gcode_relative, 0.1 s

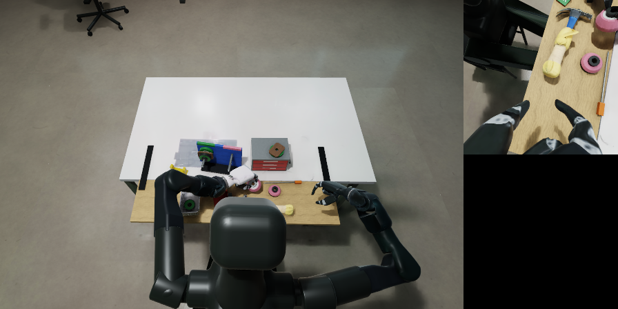R 387 -305 176, -17 48 -86, 95 30 -3, 33, tips 8 90 174, 9 142 189, -5 90 119, -23 94 124, -42 95 121. L 487 -46 87, 6 -37 -93, 61 -72 33, 29, tips -14 110 164, -14 163 173, 1 110 113, 22 112 112, 38 116 113. Camera -89 12 1257, 53 4 -85, 4 -100 -1

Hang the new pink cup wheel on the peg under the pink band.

T1 G91 G1 X0.0 Y0.0 Z0.0 A0.0 B0.0 C0.0 S37.7
T2 G91 G1 X-1.0 Y6.3 Z3.5 A-1.5 B-3.5 C-0.9 S0.0
